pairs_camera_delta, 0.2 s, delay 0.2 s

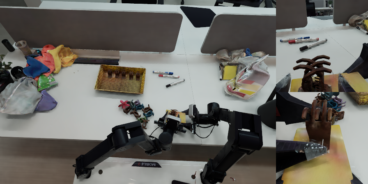R 232 145 917, -92 3 39, 21 -80 56, 60. L 190 122 897, 31 -79 52, 95 28 -14, 49. Camera 896, 1 -56 -83

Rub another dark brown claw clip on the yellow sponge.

R: position x=+1 y=+2 z=+3 rotation rx=-0.7 ry=+0.9 rz=-0.5 grip=-39 | L: position x=-10 y=+0 z=-39 rotation rx=-0.4 ry=-7.6 rz=+8.5 grip=+1
